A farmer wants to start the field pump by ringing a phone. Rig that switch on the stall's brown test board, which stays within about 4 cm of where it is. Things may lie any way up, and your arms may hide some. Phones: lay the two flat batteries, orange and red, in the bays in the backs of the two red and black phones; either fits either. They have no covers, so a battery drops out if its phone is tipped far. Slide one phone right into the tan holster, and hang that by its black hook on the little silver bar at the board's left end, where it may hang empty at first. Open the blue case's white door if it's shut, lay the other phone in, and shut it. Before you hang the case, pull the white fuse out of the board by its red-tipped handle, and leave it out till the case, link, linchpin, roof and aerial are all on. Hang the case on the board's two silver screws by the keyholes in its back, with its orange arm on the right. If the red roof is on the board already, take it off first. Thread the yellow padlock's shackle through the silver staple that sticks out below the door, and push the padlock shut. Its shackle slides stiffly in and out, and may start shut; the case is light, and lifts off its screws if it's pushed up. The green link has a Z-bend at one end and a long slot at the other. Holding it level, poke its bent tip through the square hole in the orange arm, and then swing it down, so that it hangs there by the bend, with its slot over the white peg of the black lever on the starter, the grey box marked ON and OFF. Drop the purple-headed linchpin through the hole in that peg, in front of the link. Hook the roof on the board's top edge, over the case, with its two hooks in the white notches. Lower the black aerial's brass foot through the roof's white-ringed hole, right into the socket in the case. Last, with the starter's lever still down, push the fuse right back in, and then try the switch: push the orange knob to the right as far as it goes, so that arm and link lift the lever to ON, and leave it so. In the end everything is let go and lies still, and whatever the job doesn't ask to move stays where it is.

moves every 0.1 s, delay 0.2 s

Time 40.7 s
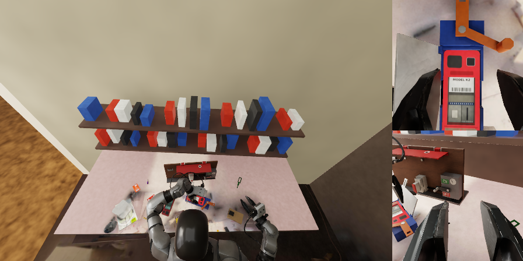C545 R573713328449507586586501551030e577722248 L515743335554583484470501405053e455710315

hold
hold
L494499501500498501500
L488498501500495502500
L485498500499493502500
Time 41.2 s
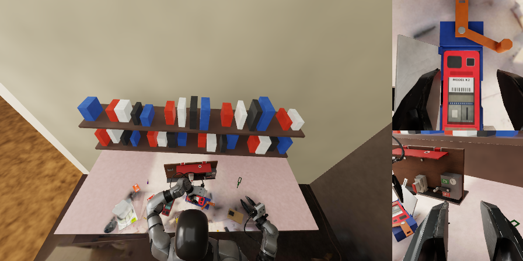C545 R573713328449507586586501551030e577722248 L515743335554583484470501405053e454709315

L485498499499493501500
L485500499499493501500
L485500500499493501500
L485500500499493501500
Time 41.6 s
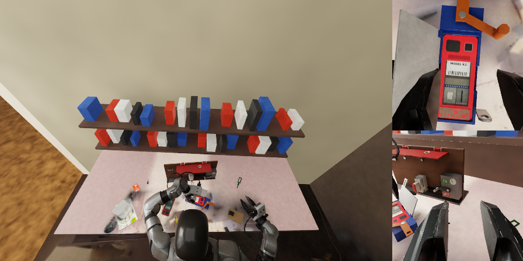C545 R573713328449507586586501551030e577722248 L508742335553584488479500402053e450708313

L485501500499493502500
L485501500499494502500
L484502500499494501500
L483502500499493501500
